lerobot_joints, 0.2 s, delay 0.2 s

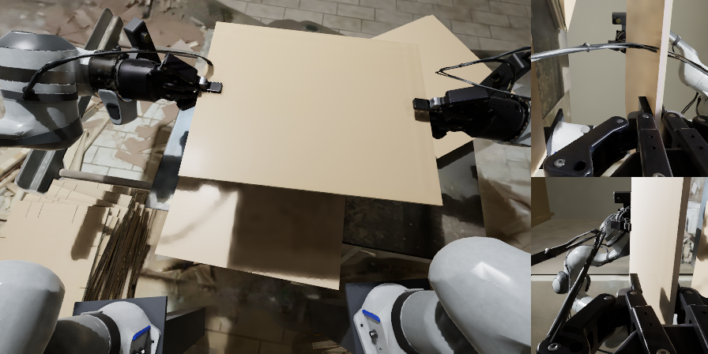R joints -60 8 18 -143 61 76 117, 365 -308 264, 18 98 1, 0 1 -100, 26. L joints -108 -41 108 -136 -55 114 -131, 430 62 259, -18 -98 -1, 0 -1 100, 6. Camera 76 2 676, 38 -5 -92, -6 -100 3
{"right_j1.pos": -60.4, "right_j2.pos": 7.8, "right_j3.pos": 17.9, "right_j4.pos": -143.5, "right_j5.pos": 60.6, "right_j6.pos": 76.3, "right_j7.pos": 117.5, "right_grip.pos": 30, "left_j1.pos": -108.1, "left_j2.pos": -41.1, "left_j3.pos": 107.5, "left_j4.pos": -135.6, "left_j5.pos": -54.9, "left_j6.pos": 114.0, "left_j7.pos": -131.5, "left_grip.pos": 7}

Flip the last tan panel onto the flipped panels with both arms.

{"right_j1.pos": -60.2, "right_j2.pos": 7.9, "right_j3.pos": 17.7, "right_j4.pos": -143.4, "right_j5.pos": 60.4, "right_j6.pos": 76.7, "right_j7.pos": 117.6, "right_grip.pos": 92, "left_j1.pos": -107.8, "left_j2.pos": -41.0, "left_j3.pos": 107.4, "left_j4.pos": -135.7, "left_j5.pos": -55.1, "left_j6.pos": 113.8, "left_j7.pos": -131.4, "left_grip.pos": 0}
